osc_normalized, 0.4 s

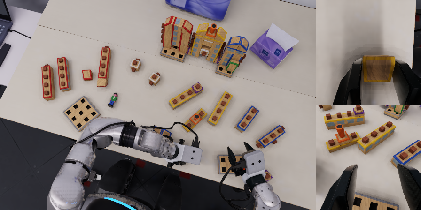R 320 -205 112, 68 54 -49, 64 -76 5, 49. L 237 -77 19, 12 -50 -86, -97 -22 -1, 31. Camera 137 -22 857, 26 12 -96, 43 -90 0

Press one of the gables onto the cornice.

[0.000, 0.000, 0.000, 0.000, 0.000, 0.000, -0.18, 0.006, -0.004, 0.131, 0.001, 0.001, 0.011, 1.00]
